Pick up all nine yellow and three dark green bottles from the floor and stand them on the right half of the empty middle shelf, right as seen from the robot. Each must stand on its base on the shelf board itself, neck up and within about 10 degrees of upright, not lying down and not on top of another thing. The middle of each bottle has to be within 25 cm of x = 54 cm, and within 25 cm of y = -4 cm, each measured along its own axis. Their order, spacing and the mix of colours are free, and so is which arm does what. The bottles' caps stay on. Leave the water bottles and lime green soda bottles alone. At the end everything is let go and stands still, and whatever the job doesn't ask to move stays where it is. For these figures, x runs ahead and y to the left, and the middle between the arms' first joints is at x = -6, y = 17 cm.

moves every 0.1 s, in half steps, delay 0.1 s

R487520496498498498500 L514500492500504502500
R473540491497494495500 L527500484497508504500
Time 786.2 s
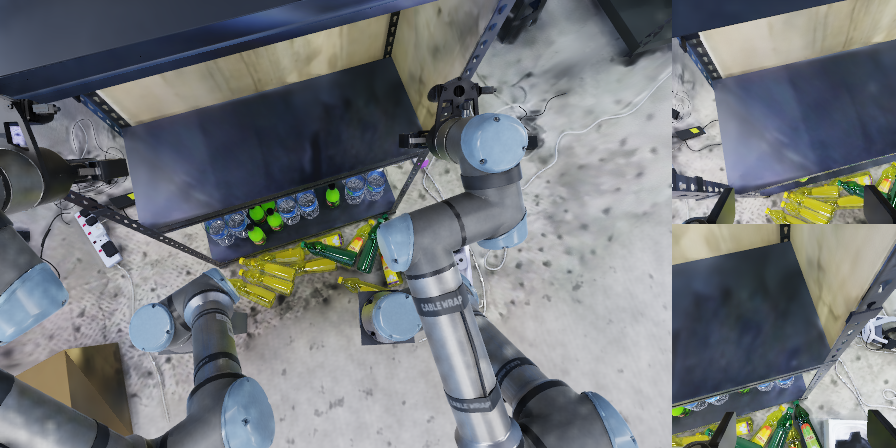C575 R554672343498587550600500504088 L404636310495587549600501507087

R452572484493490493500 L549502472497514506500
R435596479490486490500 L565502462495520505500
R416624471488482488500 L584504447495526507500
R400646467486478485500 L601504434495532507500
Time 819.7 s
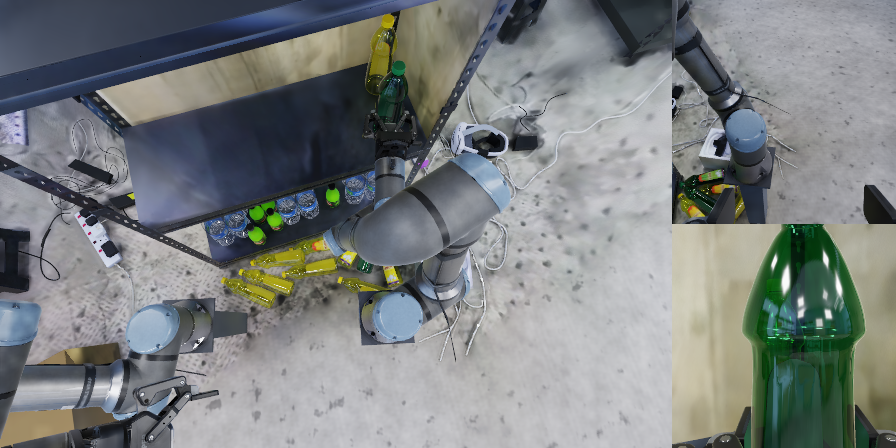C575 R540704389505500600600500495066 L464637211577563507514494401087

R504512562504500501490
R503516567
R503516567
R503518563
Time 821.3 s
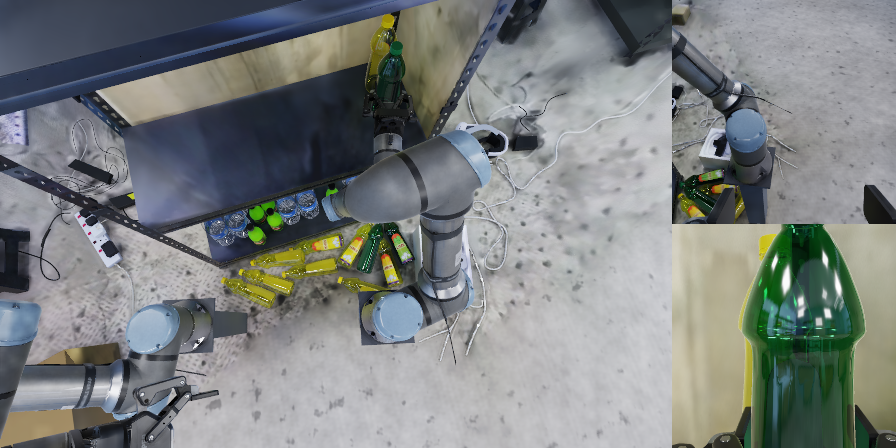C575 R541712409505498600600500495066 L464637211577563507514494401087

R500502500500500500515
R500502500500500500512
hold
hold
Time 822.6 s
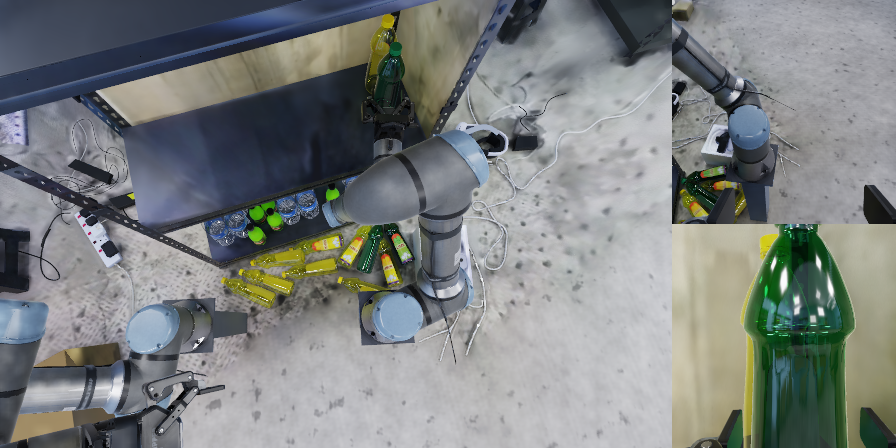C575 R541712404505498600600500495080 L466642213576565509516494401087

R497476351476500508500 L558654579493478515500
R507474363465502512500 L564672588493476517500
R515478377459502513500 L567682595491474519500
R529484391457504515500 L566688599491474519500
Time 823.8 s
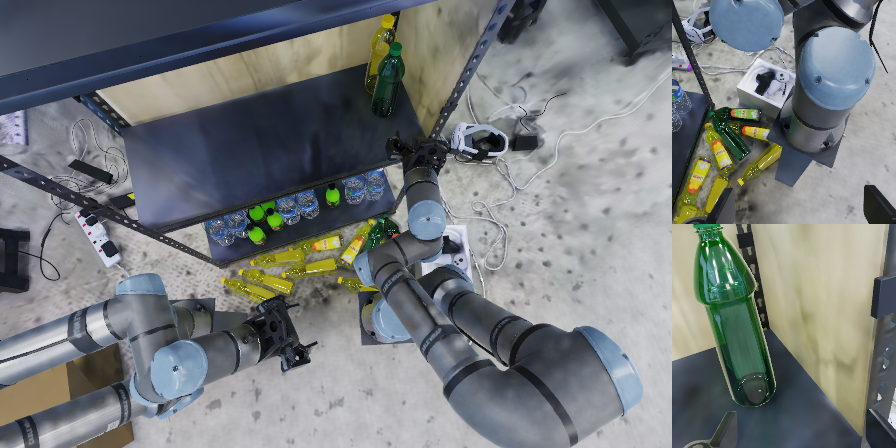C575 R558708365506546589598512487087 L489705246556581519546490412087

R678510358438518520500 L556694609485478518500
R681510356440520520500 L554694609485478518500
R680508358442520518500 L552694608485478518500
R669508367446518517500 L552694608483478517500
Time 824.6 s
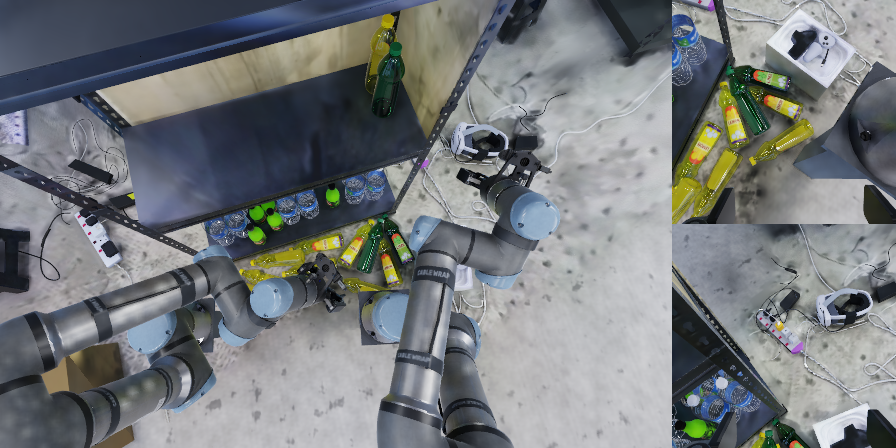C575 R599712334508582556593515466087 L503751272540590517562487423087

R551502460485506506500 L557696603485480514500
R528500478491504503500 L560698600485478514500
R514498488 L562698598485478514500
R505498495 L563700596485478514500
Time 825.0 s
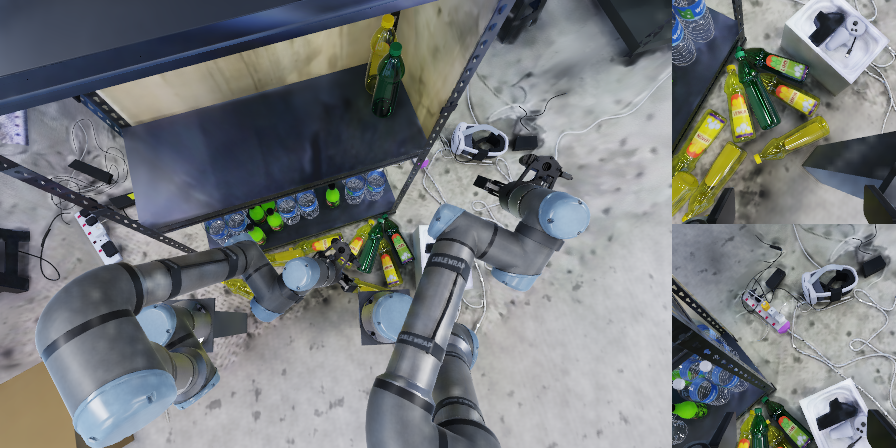C575 R606712328506587549592515462087 L510774284533593514569486429087

R503498496 L563700594485478514500
L565702592485478514500
L566702590485480514500
L566702588485480514500
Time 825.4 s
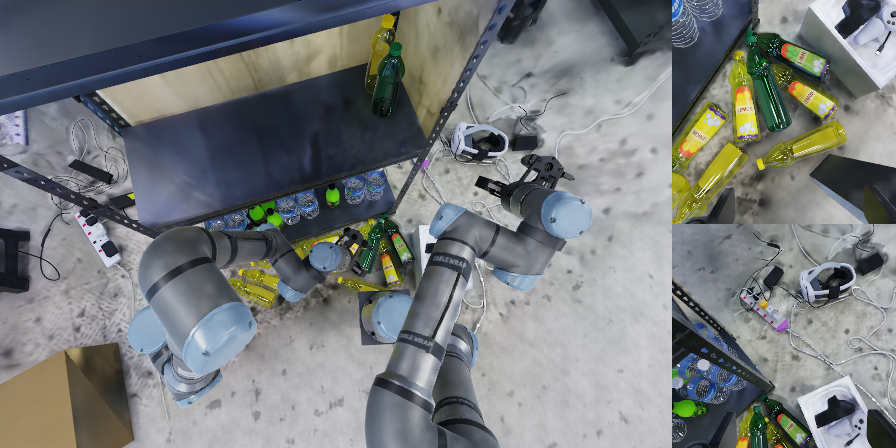C575 R607712327507587549591514462087 L518798296526596511576486437087

L566702586487480514500
L566702586487478514500
L567704584487478514500
L567704584488478512500
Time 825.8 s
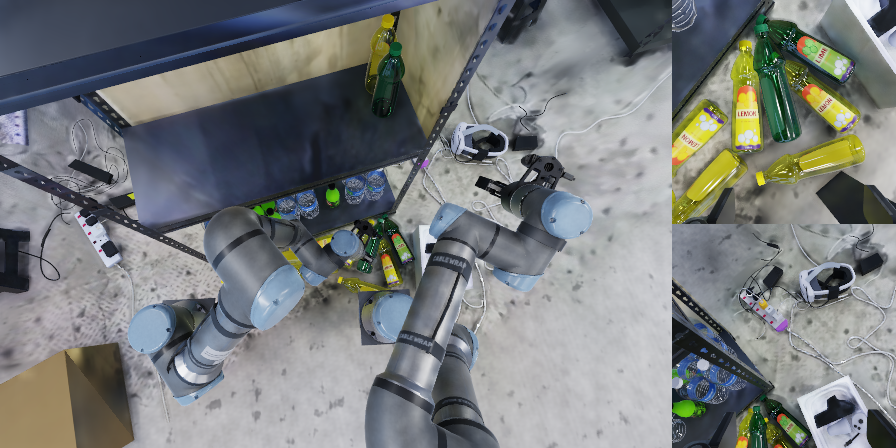C575 R607712327507587549591514462087 L527821306520598507582487444087

L567704582488478512500
L567702582488478512500
L565702580488480512500
L562688576488480512500
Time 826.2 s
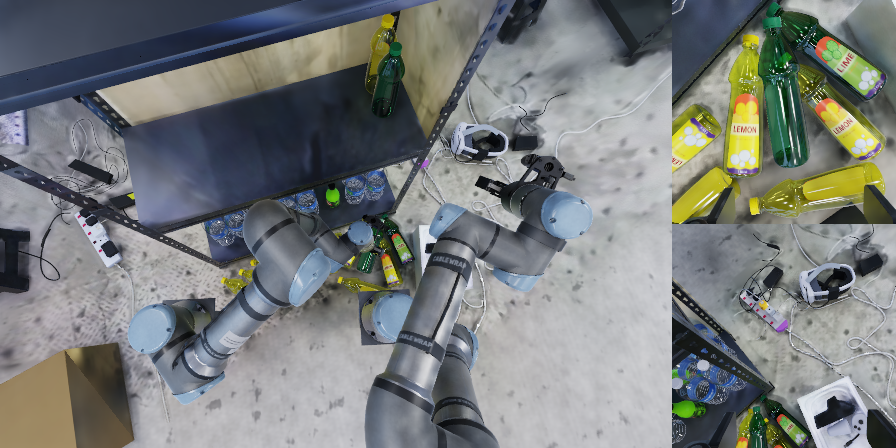C575 R607712327507587549591514462087 L535846316514599504587489452087

L557676571488482510500
L546652561490484509500
L540630551493486507500
L526592535495490505500
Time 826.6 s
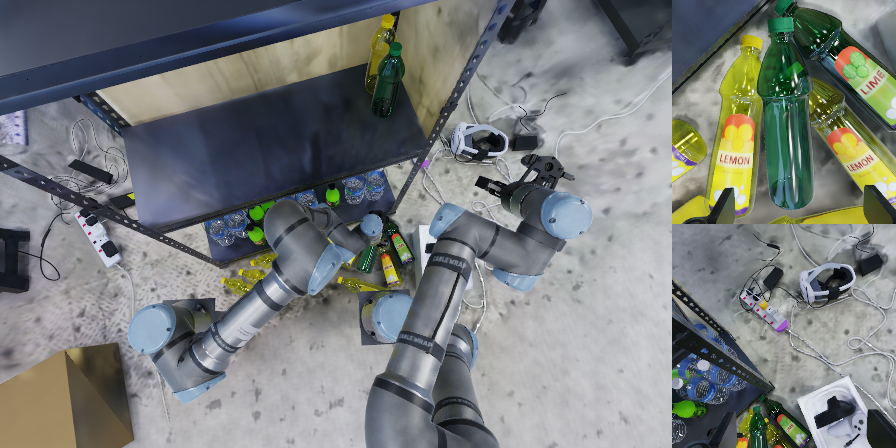C575 R607712327507587549591514462087 L542867325510600500591491459087

L517560521497494504500
L508534512
L503518507
L499508504
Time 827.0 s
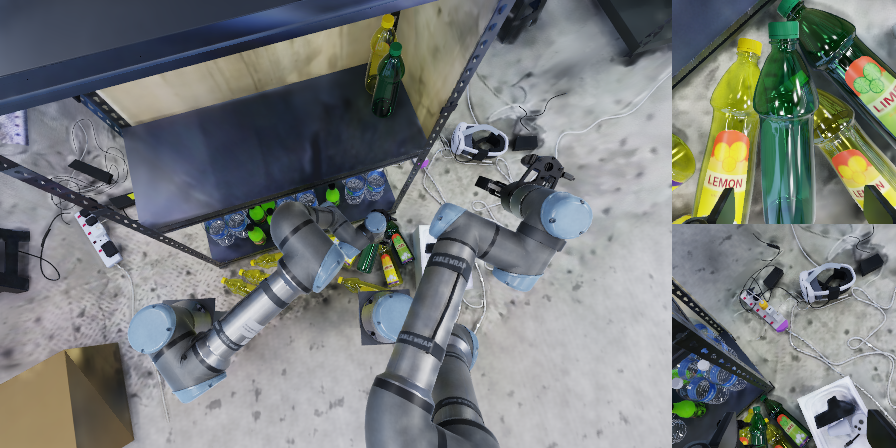C575 R607712327507587549591514462087 L545875328508600499592492462087

L500504502
hold
hold
hold
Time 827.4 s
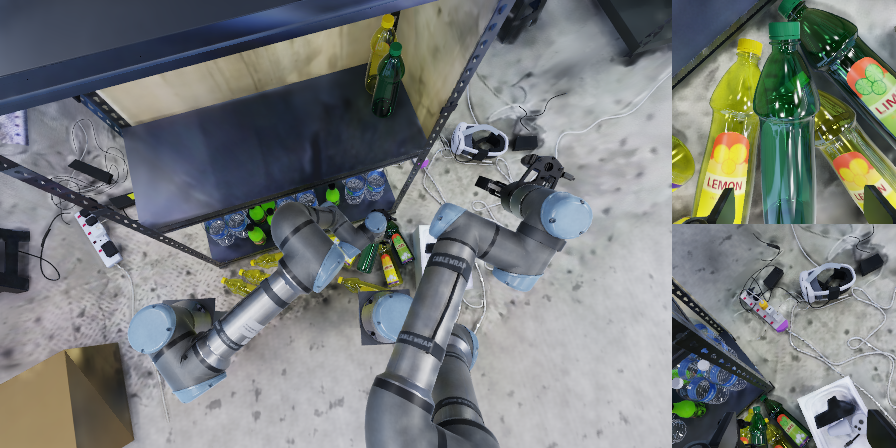C575 R607712327507587549591514462087 L545876328508600499592492463087

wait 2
L500516500500498500493
L500534500500498502493
L500550502501496504493
L502560502503496505490
L502562502503496505500
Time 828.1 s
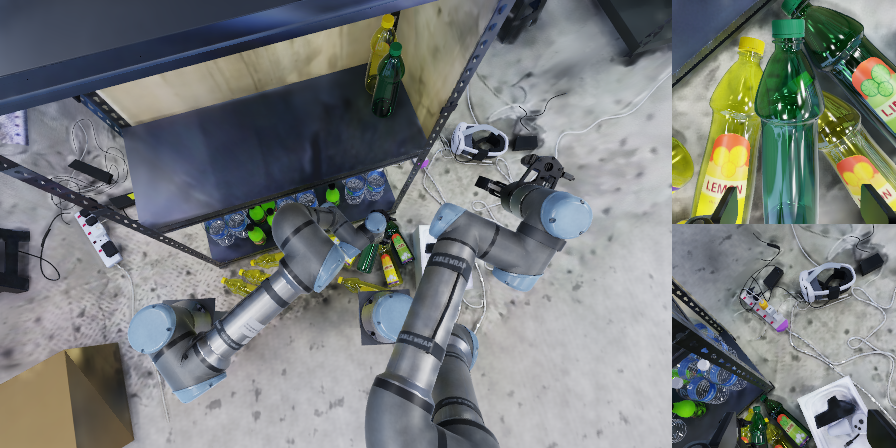C575 R607712327507587549591514462087 L545879329507600499593493464082

L502562500503496505500
L502560498
L504560499
L504556499
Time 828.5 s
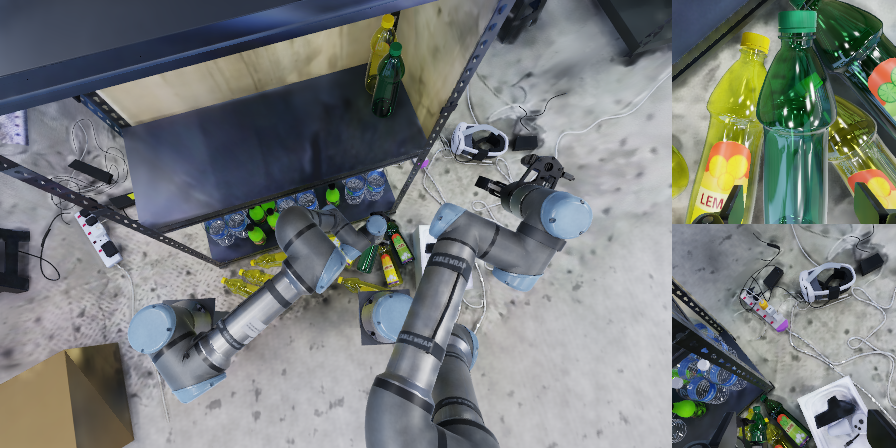C575 R607712327507587549591514462087 L545887329505600500594495465077

L505554497
L505552497
L505548497
L505546497
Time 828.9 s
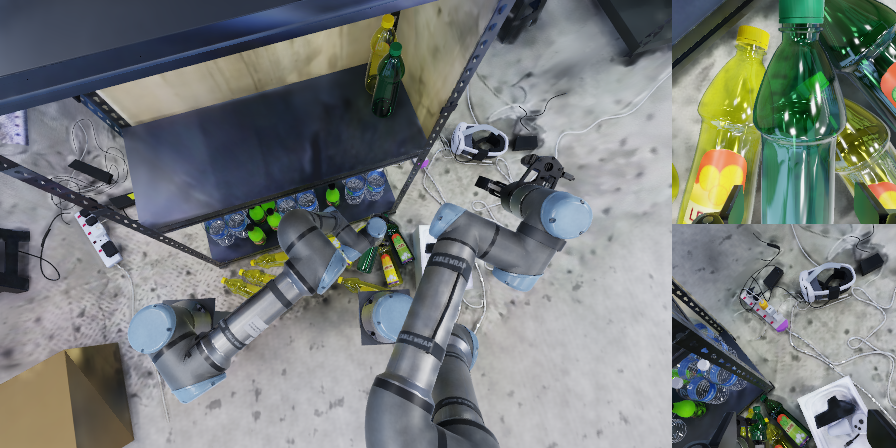C575 R607712327507587549591514462087 L545893329505600500594495466077

L504544499
L502540498
L502538498
L503534496
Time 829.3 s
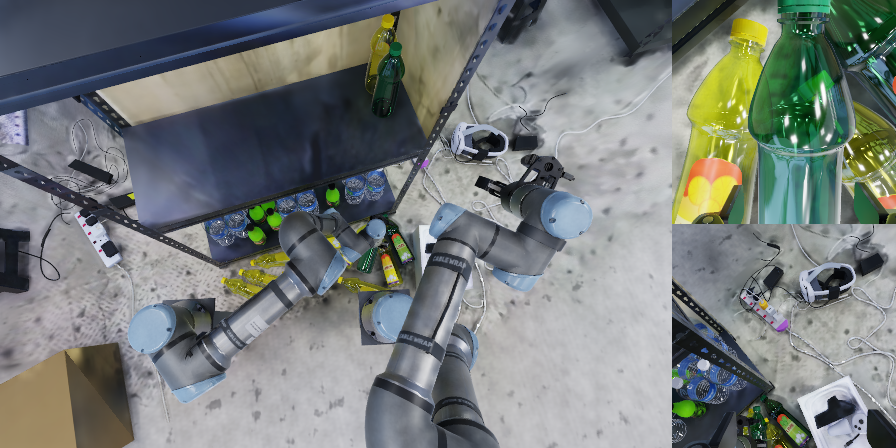C575 R607712327507587549591514462087 L546899329505600500594495466077

L503532496
L505524497
L505516497
L505510497500500500460
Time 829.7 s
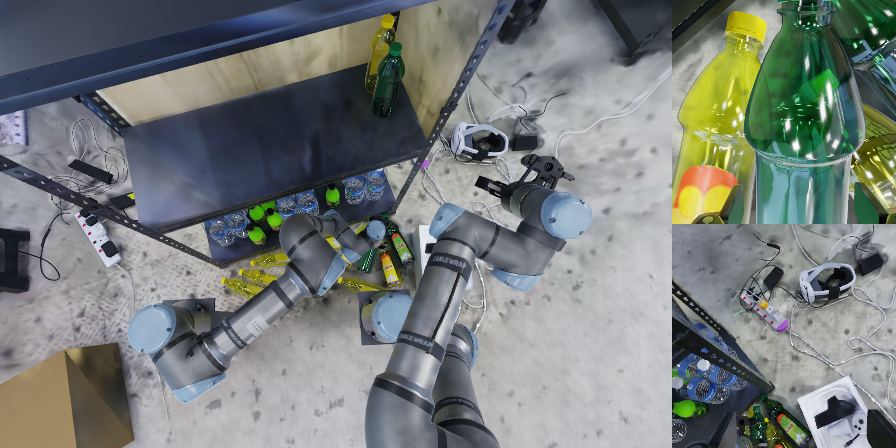C575 R607712327507587549591514462087 L546902329505600500594495466077

L503504496500500500460
L503502496500500500460
hold
L502500498500502500460
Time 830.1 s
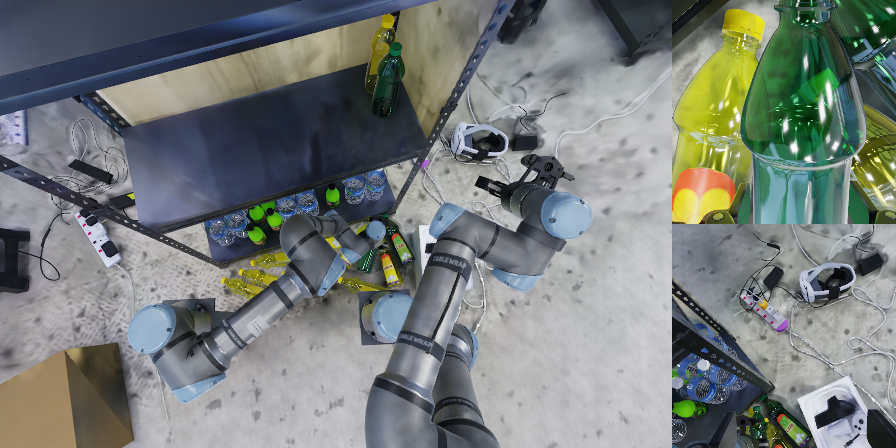C575 R607712327507587549591514462087 L546903329505600500594495466066

L500500498500500502460
L500500498500500502460
L500500498500500500460
hold
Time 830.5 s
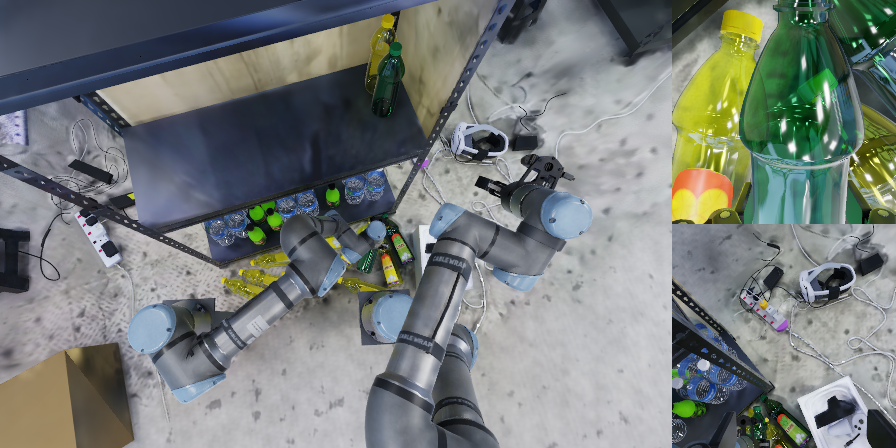C575 R607712327507587549591514462087 L546903329505600501594496466063

hold
hold
hold
hold
hold
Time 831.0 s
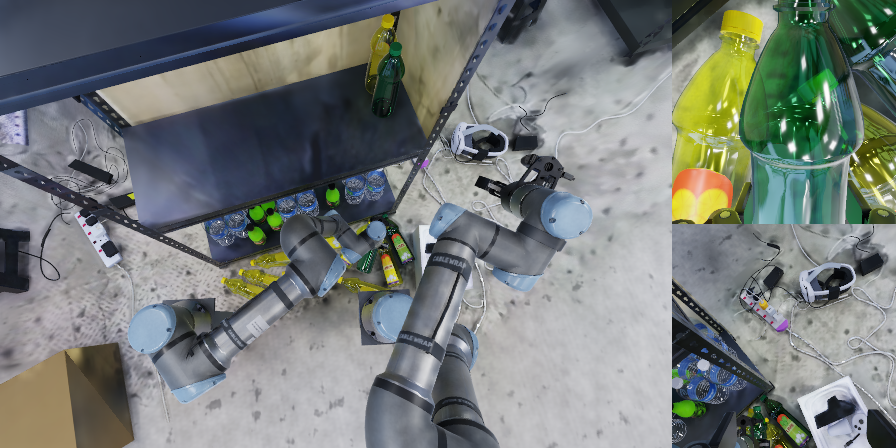C575 R607712327507587549591514462087 L546903329505600501594496466063

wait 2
L498484498
L497466495
L495436491
L495408491
L497374491504500499490
L495350491506500499490
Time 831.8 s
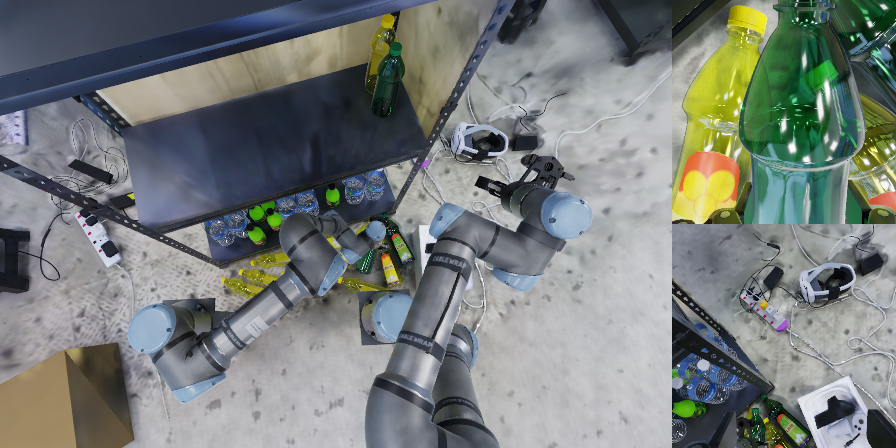C575 R607712327507587549591514462087 L545898327504600500594496466063

L493324491513500498490
L491302490517498497490
L490286490521498495490
L490278490523496494490
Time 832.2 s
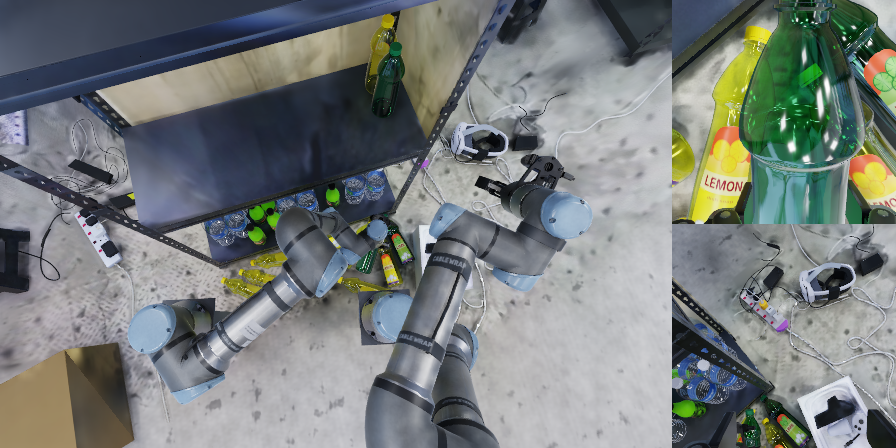C575 R607712327507587549591514462087 L544879326504600504594497466063

L487272492528496493490
L485270493528496491490
L485268493530496491490
L483268495532496491490
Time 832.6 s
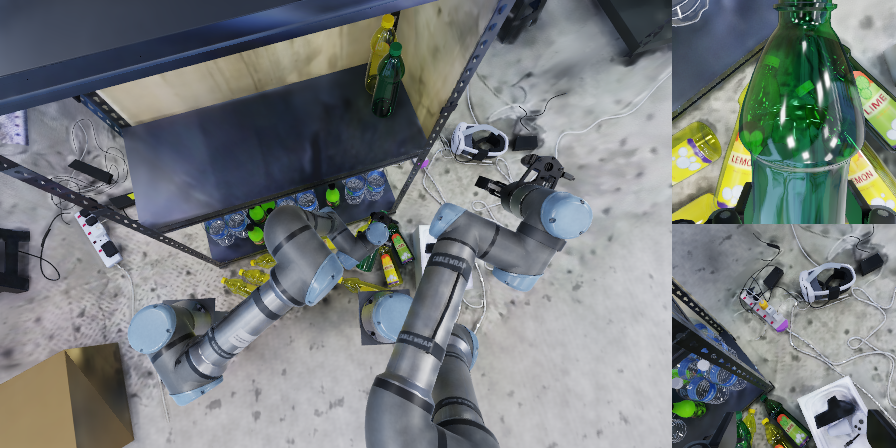C575 R607712327507587549591514462087 L542853324507599514594498467063

L482268497532496491490
L480268497534496490490
L480268499534496490490
L478268500534496490490
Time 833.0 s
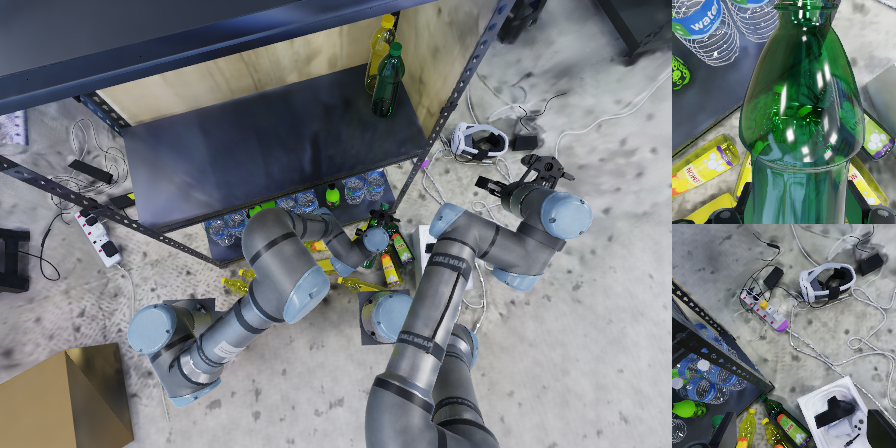C575 R607712327507587549591514462087 L540826324509596527595500468063

L477268502534494490490
L475268504534494490490
L474268508535494488490
L472268509535494488490
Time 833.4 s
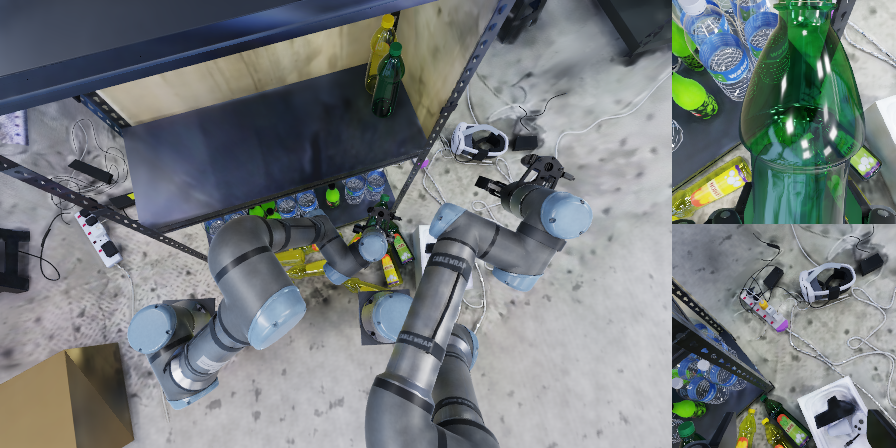C575 R607712327507587549591514462087 L537799324512591540595500470063

L471270515535494488490
L468270519537494488490
L465270525537494488490
L463272528537494488490
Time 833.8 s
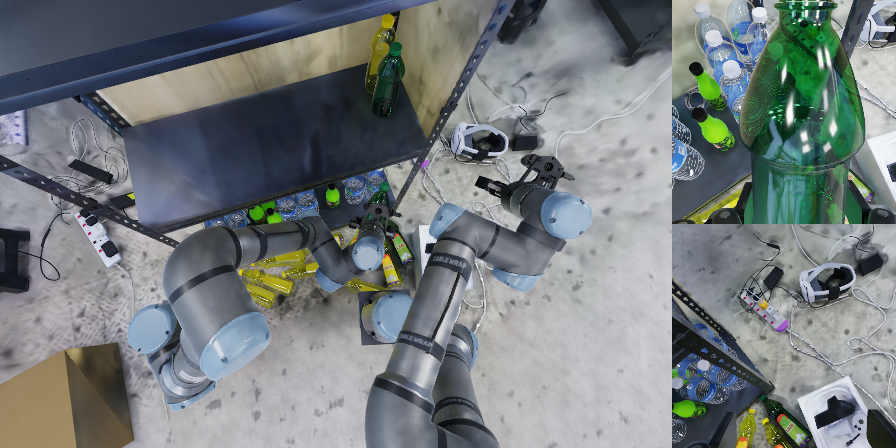C575 R607712327507587549591514462087 L534773325515584553596500472063

L462272534537494488490
L459274540537492488490
L455276549537492488490
L452278557539492488490
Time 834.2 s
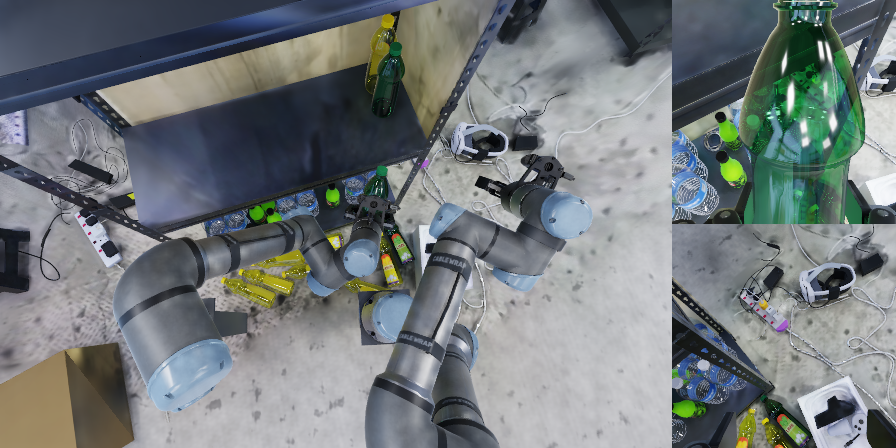C575 R607712327507587549591514462087 L530746329517574565597499475063

L447284570539490488490
L443286584540490489490
L439300607545490487490
L434314625547490488490
